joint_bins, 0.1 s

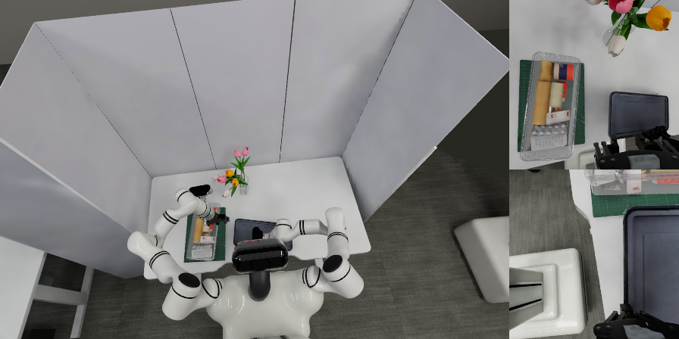R joints 49 101 -155 -88 -127 -57 179, 231 -33 77, 2 24 -97, 99 -14 -1, 2. L joints -47 -80 103 98 103 98 -229, 322 153 284, 5 -26 -97, -4 -97 25, 34. Camera -110 15 1469, 50 -3 -86, -11 -99 -2

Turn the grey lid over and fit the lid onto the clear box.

114 111 130 119 142 154 104 0 120 130 119 125 115 133 123 144
